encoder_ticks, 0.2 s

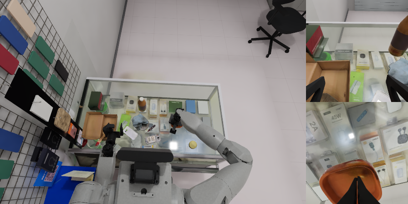R joints -45 -49 73 97 37 24 75, 514 -191 47, 0 0 -100, 29 96 0, 1. L joints -30 4 3 -126 5 26 0, 449 250 147, 93 0 -36, 1 -100 1, 89. Camera 57 -16 1336, 44 0 -90, 5 -100 2
1534,1490,2873,3154,2473,2326,2899,1,1705,2092,2080,618,2105,2348,2052,89

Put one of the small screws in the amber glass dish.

1534,1492,2875,3125,2482,2349,2878,0,1705,2092,2080,618,2105,2348,2052,89
